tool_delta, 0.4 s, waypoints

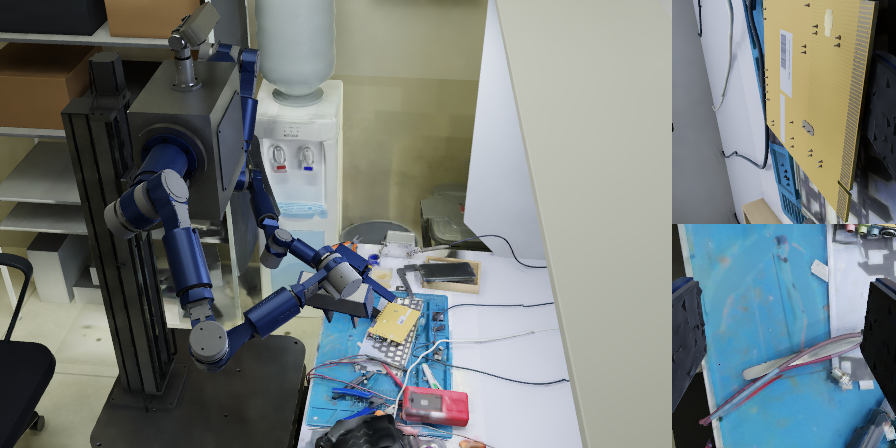R 16 1164 1324, 13 89 44, 95 1 -30, 52. L 117 1237 1453, 83 39 -40, -35 92 17, 65. Camera 1288, 0 56 83, 100 0 0

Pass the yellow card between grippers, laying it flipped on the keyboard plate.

R500500500500500500501 L500501497500500500502
